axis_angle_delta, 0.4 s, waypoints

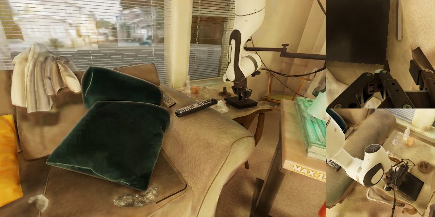R 333 -307 80, -23 -34 -91, -85 52 2, 37. Camera 224 786 462, 51 -75 -42, -83 -56 0

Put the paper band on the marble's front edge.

position: 6.5 5.5 0.1; rotation: 0.76 -0.48 0.43 9.3; gripper: 5.4
